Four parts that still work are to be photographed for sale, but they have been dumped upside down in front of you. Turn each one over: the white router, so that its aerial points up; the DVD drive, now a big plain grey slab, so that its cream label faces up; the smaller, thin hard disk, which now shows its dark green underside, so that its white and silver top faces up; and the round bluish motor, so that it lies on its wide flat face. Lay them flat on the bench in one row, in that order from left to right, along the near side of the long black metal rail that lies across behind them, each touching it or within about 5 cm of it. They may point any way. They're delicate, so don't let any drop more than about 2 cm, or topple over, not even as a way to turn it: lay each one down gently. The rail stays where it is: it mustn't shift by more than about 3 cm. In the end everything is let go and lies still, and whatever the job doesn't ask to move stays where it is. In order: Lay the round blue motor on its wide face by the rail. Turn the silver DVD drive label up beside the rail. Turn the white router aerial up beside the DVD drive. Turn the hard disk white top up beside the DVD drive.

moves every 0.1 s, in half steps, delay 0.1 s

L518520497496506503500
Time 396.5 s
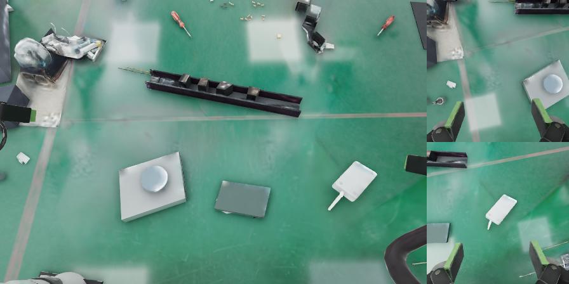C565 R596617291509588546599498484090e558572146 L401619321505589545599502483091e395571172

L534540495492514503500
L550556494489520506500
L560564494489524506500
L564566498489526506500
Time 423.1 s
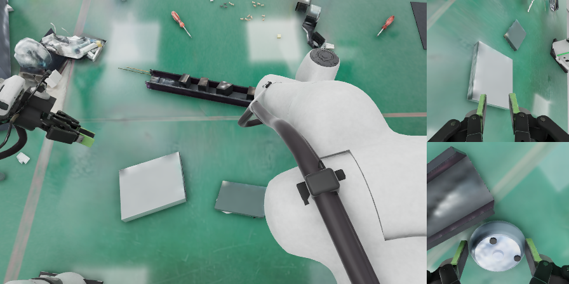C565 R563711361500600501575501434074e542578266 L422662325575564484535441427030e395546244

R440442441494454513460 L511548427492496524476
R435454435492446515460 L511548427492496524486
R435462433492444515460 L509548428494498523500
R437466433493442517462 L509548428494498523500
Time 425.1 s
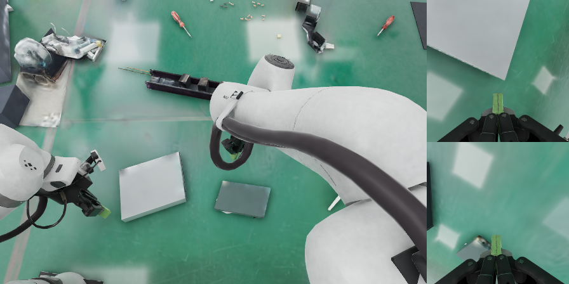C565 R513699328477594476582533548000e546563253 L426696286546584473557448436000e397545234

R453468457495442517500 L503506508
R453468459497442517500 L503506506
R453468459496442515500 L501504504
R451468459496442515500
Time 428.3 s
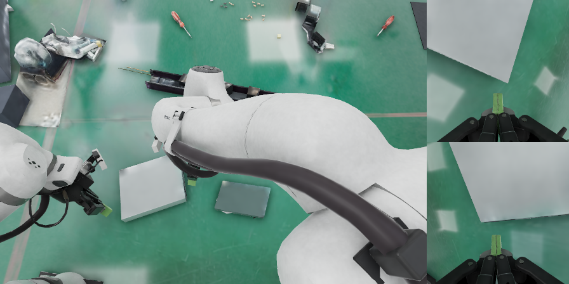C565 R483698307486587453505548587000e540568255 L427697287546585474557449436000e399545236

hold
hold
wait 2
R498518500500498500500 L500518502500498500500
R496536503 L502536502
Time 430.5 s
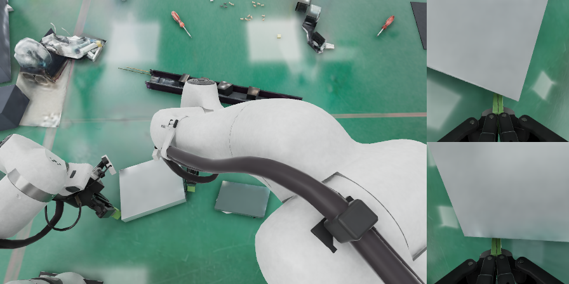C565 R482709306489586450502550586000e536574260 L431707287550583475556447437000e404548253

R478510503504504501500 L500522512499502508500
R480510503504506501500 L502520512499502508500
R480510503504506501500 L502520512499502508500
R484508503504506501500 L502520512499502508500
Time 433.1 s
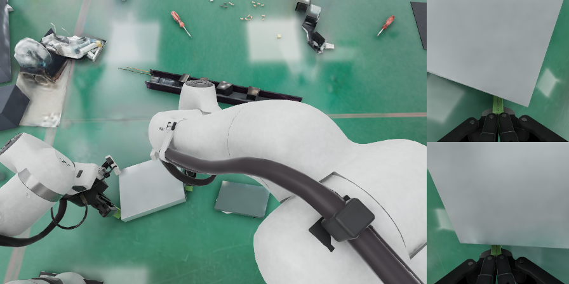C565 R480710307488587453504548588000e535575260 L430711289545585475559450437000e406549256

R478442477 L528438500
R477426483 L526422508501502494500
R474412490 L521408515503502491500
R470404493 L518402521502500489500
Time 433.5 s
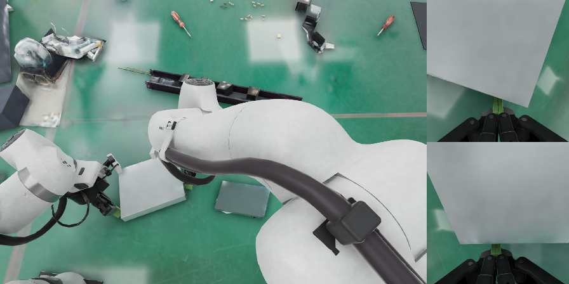C565 R480707309488588455505546589000e536573259 L431707289542587473560451437000e405547252

R467402493492498503500 L512400526502500489500
R463404496490496504500 L507402531502498489500
R462408500490496504500 L504404538504498489500
R458412505490496502500 L501410544502498489500
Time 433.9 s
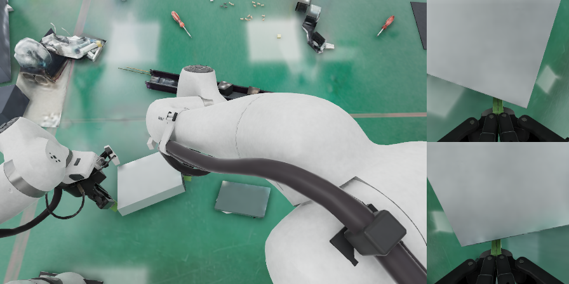C565 R479700313487589456506545589000e538571258 L430700292543586473559451436000e402546245

R457418509490496502500 L498414549503498491500
R458424513490496502500 L494422554503498491500
R456432517488496502500 L489428556503498493500
R457440521488496502500 L485434561501498494500
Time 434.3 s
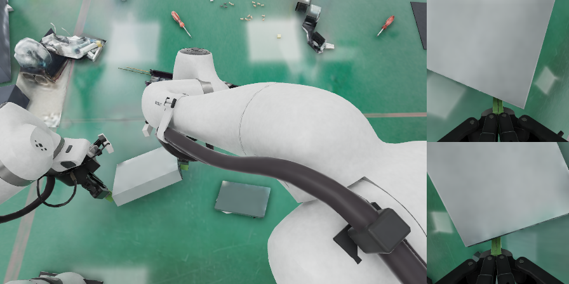C565 R477692319487589457506544590000e538571258 L429693297544586473559450436000e400545239

R457446523488494502500 L482440564
R458452527488494502500 L480446564
R458458531488496502500 L478452564
R461466535488496500500 L478460564
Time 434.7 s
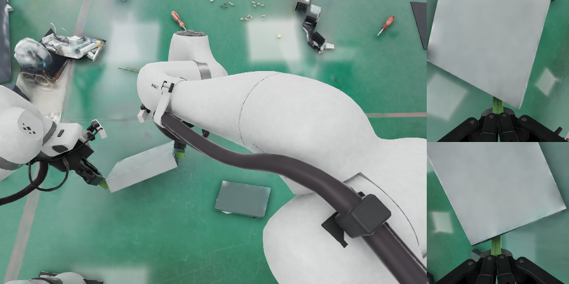C565 R474686326486589457505544589000e538575261 L425687306545586475559450436000e399545240

R461474537488496500500 L478468562
R464480538490496500500 L477474560
R465486536490496500500 L479480556
R470492527490496500500 L483486545
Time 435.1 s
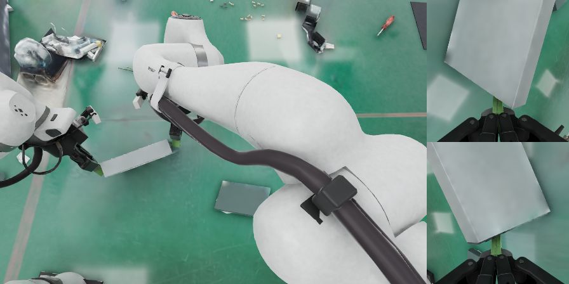C565 R472684333486589456505545589000e536580265 L423684314546586476559450436000e399546243

R475496520490496500500 L486490537
R478498512491494497500 L489492530
R481500507491494497500 L490492524
R484500501491494497500 L492494515
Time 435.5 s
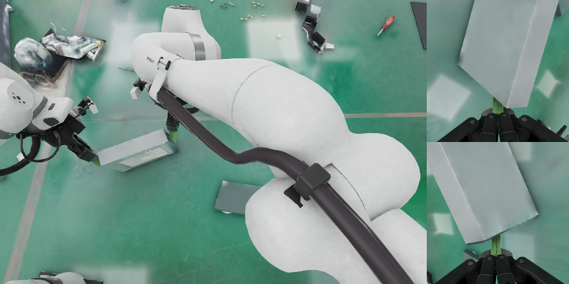C565 R469683339485589456505545589000e535587269 L420684320545586476560451437000e399546248

R485502496489494498500 L494494513
R487502496489496498500 L494494511
R487502494489496498500 L495494509497504496500
R488502490491494497500 L497494505497504494500
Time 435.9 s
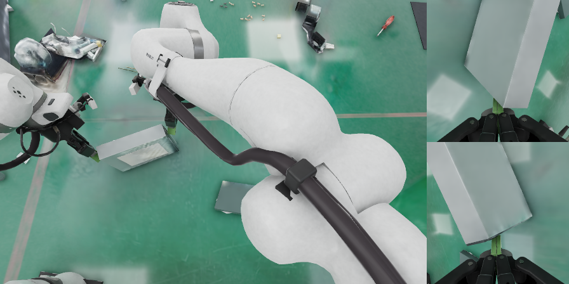C565 R468683342484588456505545589000e534591271 L419684323545586476560451437000e399547251

R490502487491494497500 L498494502497504494500
R493500481491494495500 L499492496497504494500
R495500479489494496500 L501492494497504494500
R494500477491494495500 L503492491497504494500
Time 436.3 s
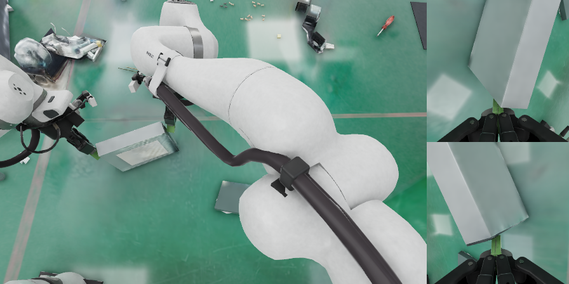C565 R467683344484588456505545589000e534593272 L418684325545586476560451437000e399547252

R494500477491494495500 L503492491497504494500
R494500477491494497500 L501492492497504494500
R494500477491494497500 L501492492497504494500
R494500477491496497500 L503492491497504494500
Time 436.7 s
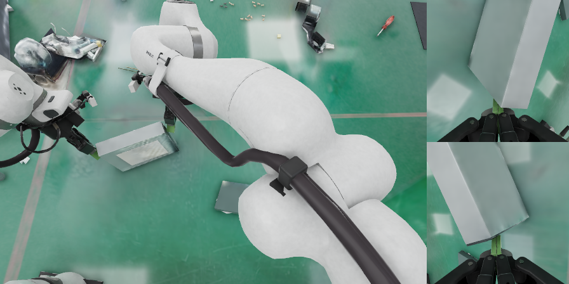C565 R467683344485588455505546589000e534594273 L418684325545586476560451437000e399547252

R494500477491496497500 L503492491497504494500
R494500477491496497500 L503492491499504494500
R494500477491494497500 L503492491499504494500
R494500477491494497500 L503492491499504494500
R494500477491494497500 L503492491499504494500
R494500477491494497500 L503492491499504494500
R499500484491494497500 L499494492499504494500
R505500491491494497500 L494496491499504494500
R509500492491494497500 L490496489499504494500
R513500494493496497500 L486496488499504494500
R519500495493496497500 L479496485499504494500
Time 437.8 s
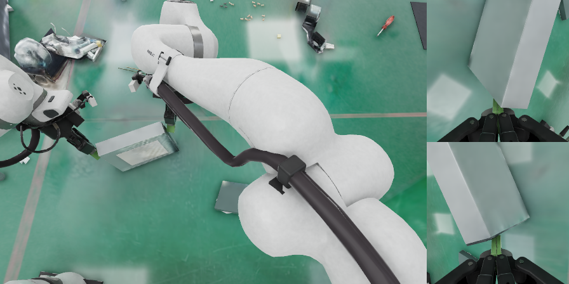C565 R467684344484588454504547588000e534595273 L418684325545586476560451437000e399547252

R524498498495496495500 L473496484499504494500
R533498501495496495500 L467496481499504494500
R539498502495496495500 L460496478499504494500
R545474505495496495500 L436486470497504494500
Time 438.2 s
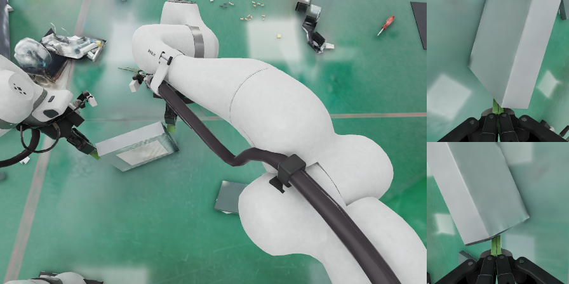C565 R468684344484587454504547588000e534596273 L418684325545586476560451437000e399547252

R548448507495494495500 L415474461497504494500
R549426504495494495500 L402466455499504496500
R553412500495494495500 L401460453
R546408495497492494540 L410450460502506500540
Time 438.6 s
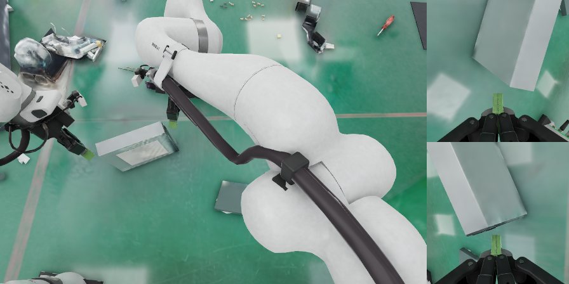C565 R469679346483587454504547588000e535595274 L410683323546585476560450438000e398547251

R539406488499492492540 L420442468503506504540
R510426476509482491540 L433438488506506509540
R489448467518474489540 L444436503508506513532
R471472460528466487540 L452436514507504517522
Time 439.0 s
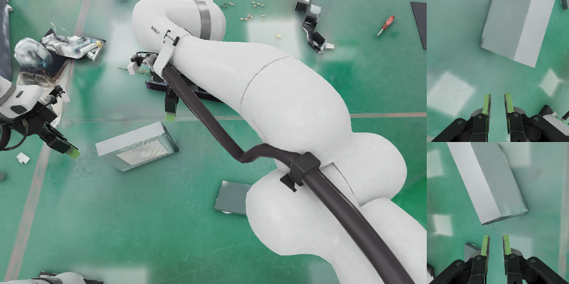C565 R467668346483589457501543590032e535591271 L403676326543588478561454435033e397546247

R461490458536462486540 L456436517505502519513
R462496455539460488540 L459436521505502521500
R471498456541460487539 L459438521505500521500
R483494460537462488529 L456442519505500521500
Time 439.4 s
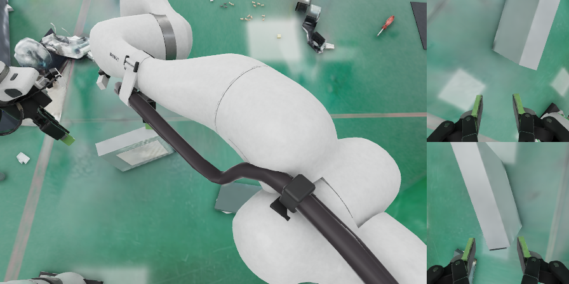C565 R452669342490596474487525596071e530585264 L401668334535592483564463432046e397546244

R497492466533464489519 L456450513503500520500
R510492474528470487509 L457458507503500518500
R528492483518478489500 L458472493500500514500
R533492489517480489500 L458476489500500512500
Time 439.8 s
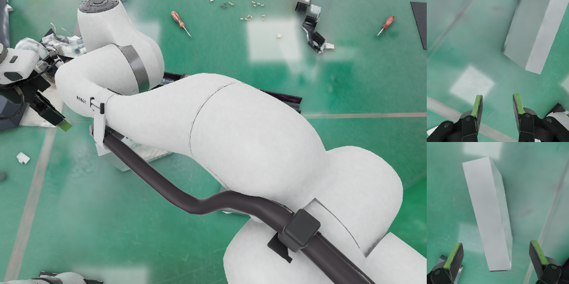C565 R444669337494599488476511596090e527580258 L401662340529595487566471431046e397545242

R536492494515482490500 L457478485500500510500
R534492495515482490500 L457478487500500510500
R531492493513484490500 L457478485500500512500
R529490491513484490500 L459480484498500512500
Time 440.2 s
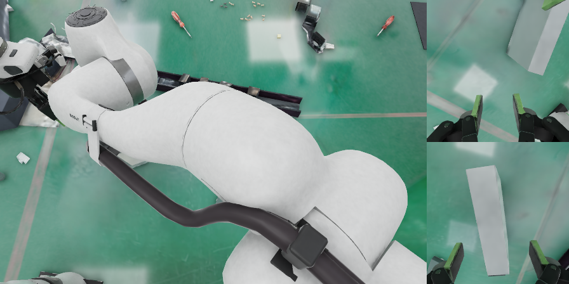C565 R442669336494600493471505596090e526578256 L400660342527596488567473431046e398545242

R531490493512484488500 L459480484498500511500
R532490495512484488500 L459480484500500510500
R534490497510486488500 L456482481498500511500
R538490500506490489500 L458486476497500509500
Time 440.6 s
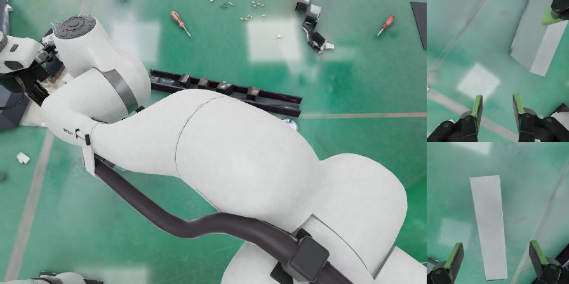C565 R439669335495600498467501594090e525577254 L400658344525596490567475430046e398545242

R545490503504492489500 L459490474497500509500
R548488507504494489500 L459492472497500507500
R550488506504494489500 L459492470497500507500
R550490506504494489500 L459492470497498507500
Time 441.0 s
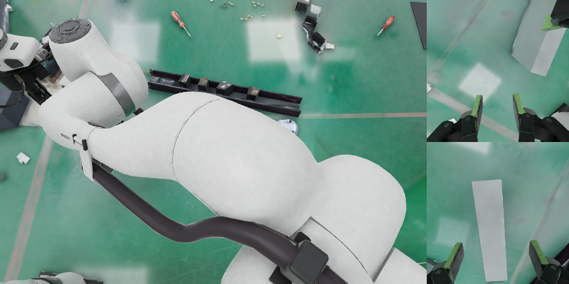C565 R438669334496600499466500594090e525576253 L399658345523597490567476430046e398545242

R543490503503494491500 L463492471497498505500
R533492501501496494500 L474494474
R520494499 L487498480
R508498497 L496502486
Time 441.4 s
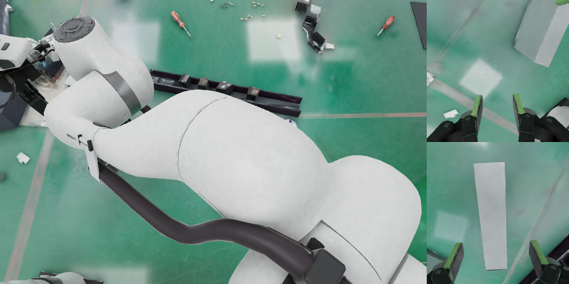C565 R443668335499600501464499593090e526574252 L395657342521597489568477431046e397545240

R501502496 L503504493
R497502496 L504504499
R496502499 L502502502
L501502504
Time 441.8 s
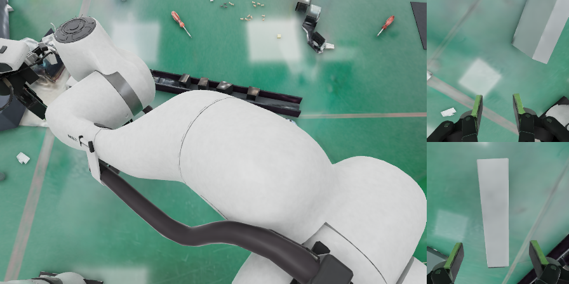C565 R444668335500600501463499593090e527573251 L394657340521597488569477431046e397545239

L501500506
L501500506
R499500504 L501500506
R497500505 L501500506
R497500505 L501500506
R494500503 L501500506
R494500503 L501500506
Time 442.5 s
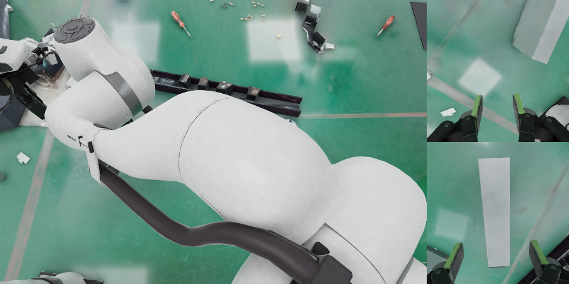C565 R445668335500600500463500593090e527573251 L394657340521597488569477431046e397545239

R496502503 L501500506
R496504503 L501500506
R496504503 L501500506
R496504503 L501502504
R496504501 L501502504
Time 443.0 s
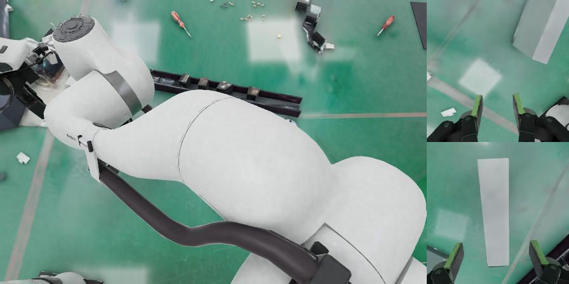C565 R444668335500600500463500593090e527573252 L395657341521597488568477431046e397545239

R498502500 L500502502
L500502502
L500502502
L500502502
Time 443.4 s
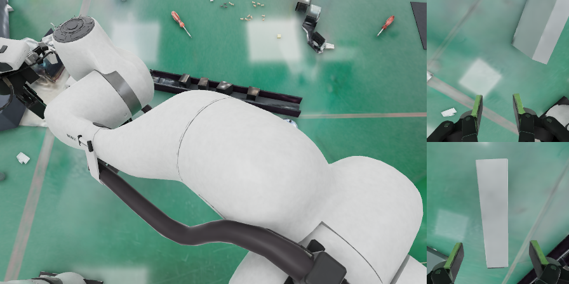C565 R444668335500600500463500593090e526574252 L395657341521597488568477431046e397545239

R498516498
R496534499
R494550499500498500500
R490558502
R488558504
R487554506
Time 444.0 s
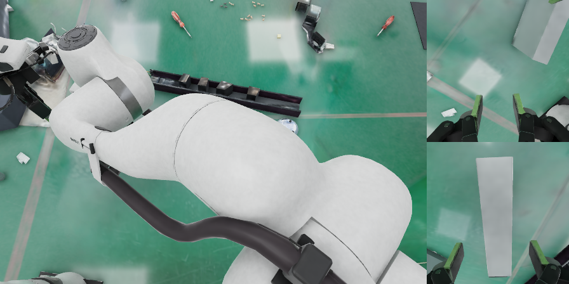C565 R444674334502600498463502593090e525576253 L395657341521597488568477431046e397545239

R489544506505498505500
R492538503505498505500
R496528501505498505500
R500524498505498503500
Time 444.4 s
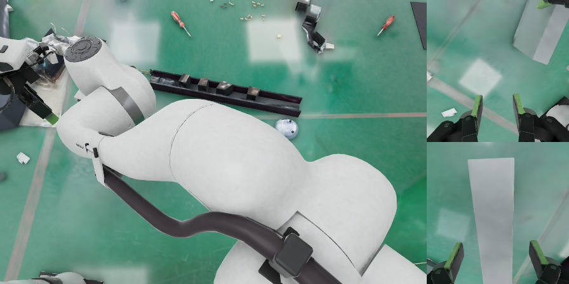C565 R443682335501600498463502593090e524579255 L395657341521597488568477431046e397545239

R502516498
R500510498
R500506498505498505500
R498506498505498505500
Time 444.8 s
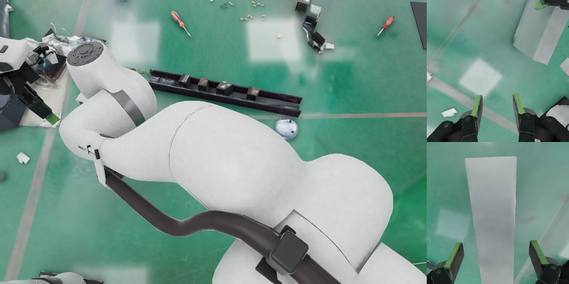C565 R444683335502600498463502593090e523579255 L395657341521597488568477431046e397545239

R500506498505498505500
R499504496
R501502496503500504460
R505498495500500502460
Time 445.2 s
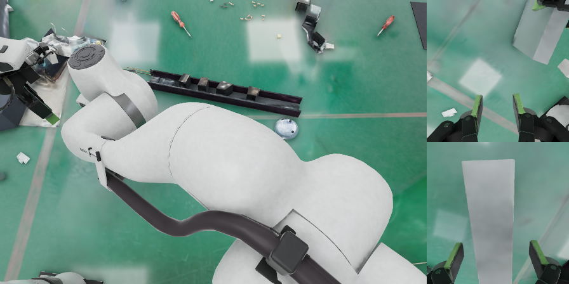C565 R443685335500600500462500593087e523579255 L395657341521597488568477431046e397545239

R508492497500500500460
R508490497500500500460
R504492499500500500460
R502496498500500500460
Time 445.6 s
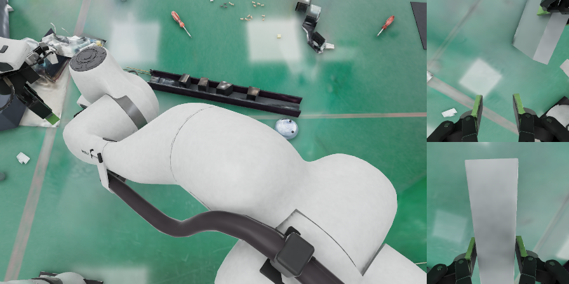C565 R443684334500600500462500593050e524578255 L395657341521597488568477431046e397545239

R500500500500500500460
R500502500500500500460
R500502500500500500460
R500502500500500500460
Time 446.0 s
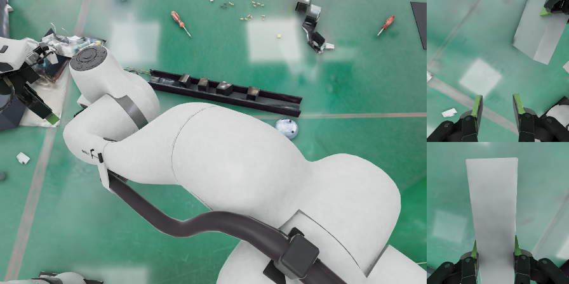C565 R444683334500600500462500593043e524578254 L395657341521597488568477431046e397545239

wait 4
R502480502498504500490
R502458502498506502490
R509444507493520505490
R516430512487536510490
R520424513482546515490
R522424513478550516490
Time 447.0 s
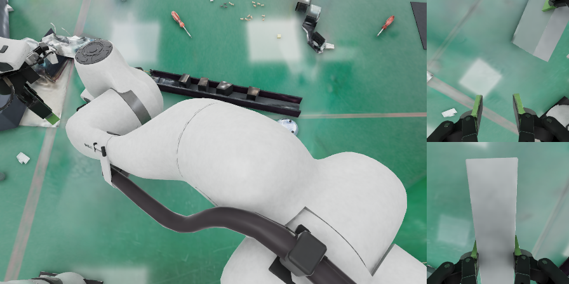C565 R445681336497600498471501596043e526577255 L395657341521597488568477431046e397545239

R520430513477552518490
R518436509477552518490
R516444510477552518490
R517448507477552518490
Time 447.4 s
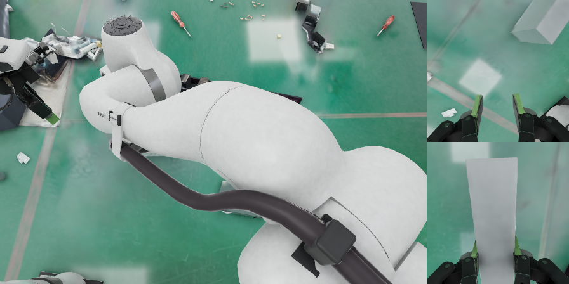C565 R450675340487599491499509600043e531575257 L395657341521597489568477431046e397545239

R517450507477552518490
R519452507477552518490
R518452509479552518490
R518454511479554520490
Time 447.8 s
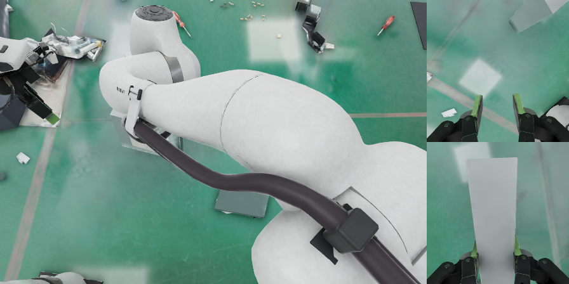C565 R455674343477596486524520595043e535573258 L395657341521597489568477431046e397545239

R516456514479554522490
R515458518481554521490
R515460520481554521490
R516460522483554521490
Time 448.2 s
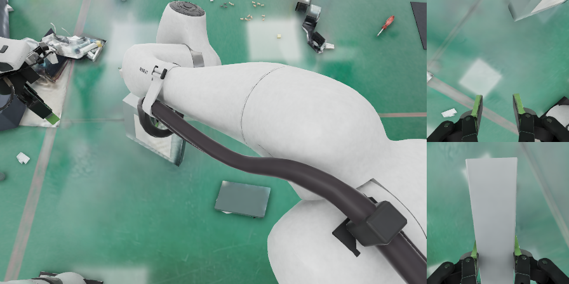C565 R460673346466593484545531583043e539572259 L395657341521597489568477431046e397545239

R516460522483554521490
R516458524483554521490
R516458524481554521490
R516456524481554523490
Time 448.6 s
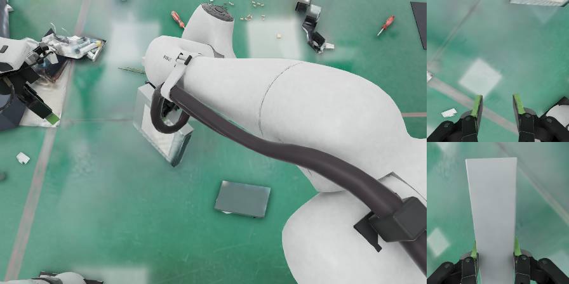C565 R465674349457589486561540568043e543570259 L395657341521597489568477431046e397545239

R514458526481556523490
R514458526483556523490
R514458526483554523490
R512458526483554523490
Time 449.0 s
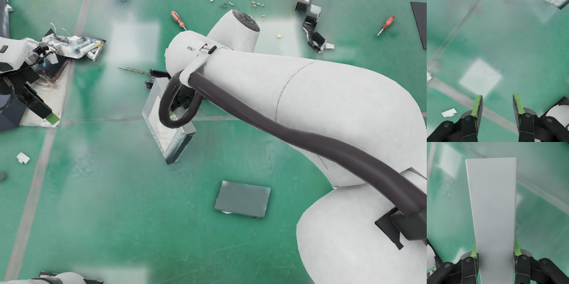C565 R471674354446584492574552543043e546568259 L395657341521597489568477431046e397545239

R512460526483554523490
R513460528483554523490
R513464528481554523490
R513466528481554523490
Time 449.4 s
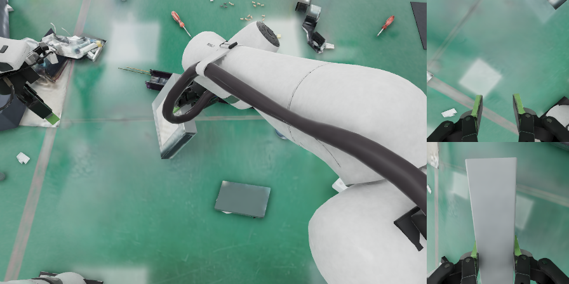C565 R475675357439580499578559522043e549567259 L395657341521597489568477431046e397545239

R511474531483556523490
R511480533483556523490
R504494528487546520490
R498504523489534518490
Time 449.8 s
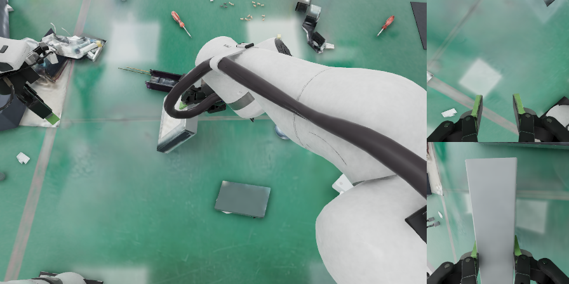C565 R480679360435575511575566493043e550567259 L395657341521597489568477431046e397545239

R489496522494522515490
R481498523498514512490
R478498528500508512490
R474498528502506512490
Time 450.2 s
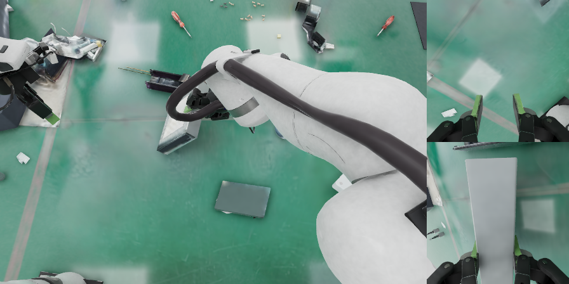C565 R482685359435575513573567484043e551568260 L395657341521597489568477431046e397545239

R474488530504504512490
R475486532506502511490
R477484534506502511490
R477486534506502511490
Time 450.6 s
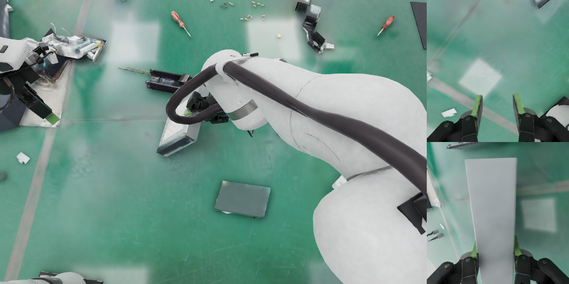C565 R482687358434574513572567483043e550569261 L395657341521597489568477431046e397545239

R477492534506502509490
R477496534504502510490
R479500534504502510490
R479504534504504510490
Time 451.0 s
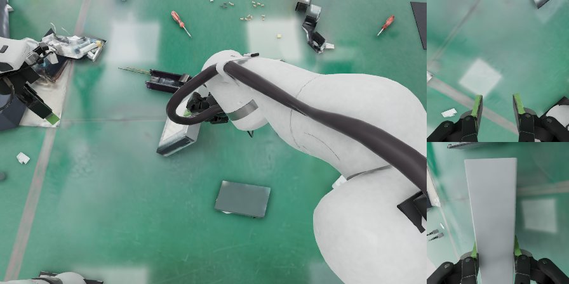C565 R481687358434574513572567484043e551569261 L395657341521597489568477431046e397545239

R479502536504504510490
R479502534503504508490
R479502534503502508490
R479502534503502508490
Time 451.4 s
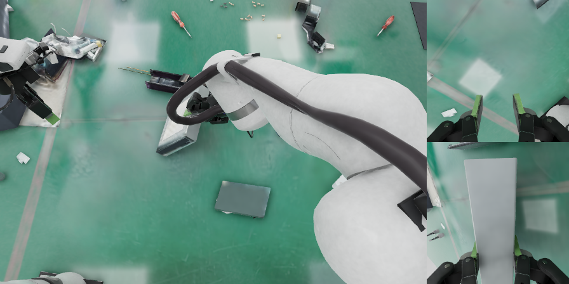C565 R481688358433573513572568484043e551569262 L395657341521597489568477431046e397545239

R479502534503502508490
R479502534503502508490
R479500534503502508490
R478500530503502506490
R481498523
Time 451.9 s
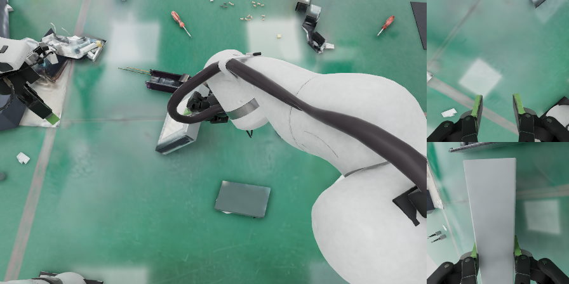C565 R481689361432572515570569483043e551571263 L395657341521597488568477431046e397545239

R484494515
R487492508
R490490504
R500500500
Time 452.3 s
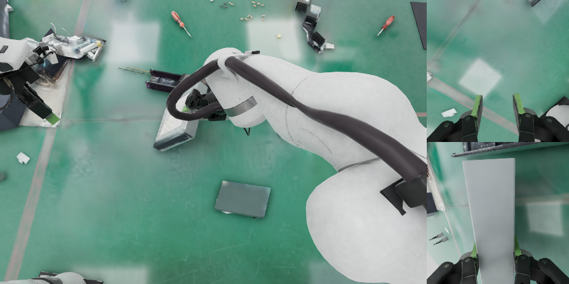C565 R480689363432571515569570483043e550572264 L395657341521597488568477431046e397545239

hold
hold
hold
hold
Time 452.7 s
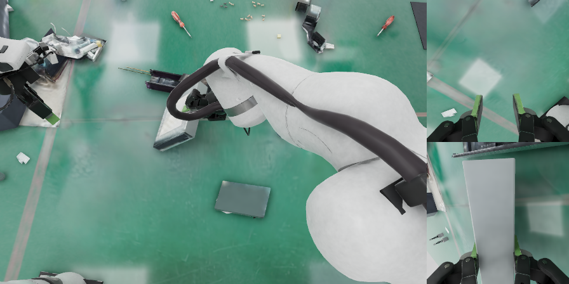C565 R480689363431571515569570483043e550572265 L395657341521597488568477431046e397545239

R506500497500500500514
R509500494500498500508
R513510494500498500518
R517516493500498500512
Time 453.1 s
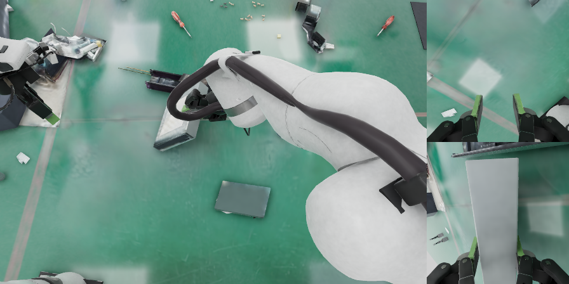C565 R480690363431571515569570483051e550573265 L395657341521597488568477431046e397545239

R515518494500498500517
R515518494502498500509
R509518494502500500517
R507518495502500500509
